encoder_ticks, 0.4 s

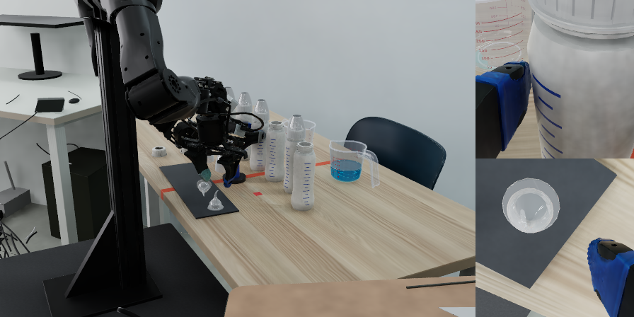R joints -4 45 -38 110 33 -14 -68, 164 -151 71, 13 6 -99, 47 -88 1, 49. L joints -9 4 31 43 -15 19 -37, 364 29 102, 99 -13 -7, -13 -99 -3, 47. Camera -270 -1127 508, 42 84 -34, 90 -45 0
2000,2558,1614,3302,2423,1883,1274,49,1948,2090,2402,2541,1878,2262,1631,47

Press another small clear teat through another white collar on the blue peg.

2002,2556,1613,3301,2422,1885,1275,48,1925,2103,2402,2496,1873,2254,1602,28
